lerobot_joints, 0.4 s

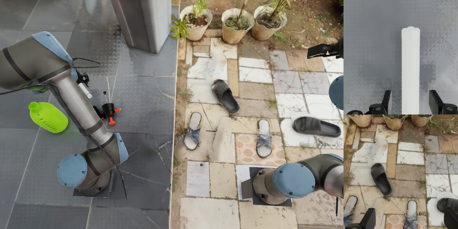R joints -72 -54 -111 -79 82 14, 375 -462 712, 48 -1 -88, 2 -100 2, 87. L joints -55 -133 -104 -36 90 -8, 563 637 166, -1 -1 -100, 69 -73 0, 51. Camera -114 0 1269, 42 5 -91, 5 -100 -3
{"right_j1.pos": -72.4, "right_j2.pos": -54.4, "right_j3.pos": -110.6, "right_j4.pos": -78.6, "right_j5.pos": 82.3, "right_j6.pos": 14.0, "right_grip.pos": 99, "left_j1.pos": -54.8, "left_j2.pos": -133.1, "left_j3.pos": -103.5, "left_j4.pos": -35.5, "left_j5.pos": 90.4, "left_j6.pos": -8.3, "left_grip.pos": 58}

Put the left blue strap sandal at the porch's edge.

{"right_j1.pos": -72.4, "right_j2.pos": -54.4, "right_j3.pos": -110.6, "right_j4.pos": -78.6, "right_j5.pos": 82.3, "right_j6.pos": 14.0, "right_grip.pos": 99, "left_j1.pos": -54.8, "left_j2.pos": -124.2, "left_j3.pos": -102.7, "left_j4.pos": -45.1, "left_j5.pos": 90.4, "left_j6.pos": -8.2, "left_grip.pos": 58}
